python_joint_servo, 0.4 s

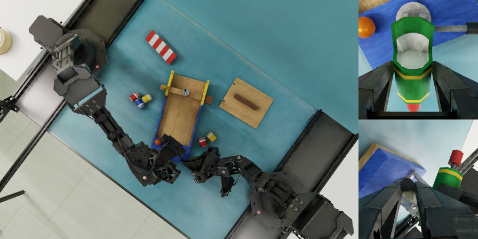R joints -4 6 58 -66 -38 -90, -85 -112 64, -50 63 -59, -73 6 68, 11. L joints -19 37 -21 14 78 -111, -123 -28 80, 24 -2 -97, -3 -100 2, 33. Camera -27 -23 1068, 5 3 -100, 59 -81 0
right.servo_j([-0.068, 0.105, 1.004, -1.154, -0.660, -1.575])
right.gripper.move(0.011)
left.servo_j([-0.337, 0.643, -0.374, 0.238, 1.357, -1.941])
left.gripper.move(0.033)

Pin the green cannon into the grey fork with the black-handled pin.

right.servo_j([-0.067, 0.096, 0.994, -1.150, -0.654, -1.566])
right.gripper.move(0.000)
left.gripper.move(0.000)
